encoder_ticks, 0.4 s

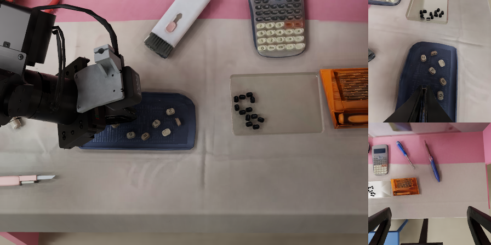R joints -14 77 98 -83 -7 -11, 278 -359 303, 48 1 -87, -1 -100 -2, 98. L joints -17 101 47 -13 41 54, 295 101 28, 9 -72 -69, -99 -15 3, 6. Camera -6 -1 835, 34 3 -94, 1 -100 -3
1890,2928,3168,1103,1968,1921,98,1849,3193,2587,1898,2512,2662,6

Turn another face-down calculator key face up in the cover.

1890,2928,3168,1103,1968,1921,98,1661,3305,2948,1448,2080,2578,1
